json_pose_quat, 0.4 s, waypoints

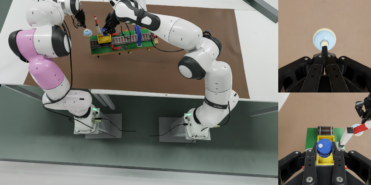R 472 264 211, -15 67 -73, 97 22 1, 33. L 603 459 84, 1 -1 -100, 100 -2 1, 0. Camera -195 18 1042, 30 1 -95, 5 -100 1
{"right": {"position": [0.472, 0.264, 0.211], "rotation": [0.286, -0.579, -0.727, -0.232], "gripper": 0.033}, "left": {"position": [0.603, 0.459, 0.084], "rotation": [0.005, 0.715, 0.699, 0.001], "gripper": 0.000}}

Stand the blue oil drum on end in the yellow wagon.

{"right": {"position": [0.473, 0.279, 0.187], "rotation": [0.304, -0.577, -0.720, -0.238], "gripper": 0.000}, "left": {"position": [0.603, 0.457, 0.084], "rotation": [0.005, 0.716, 0.698, 0.001]}}
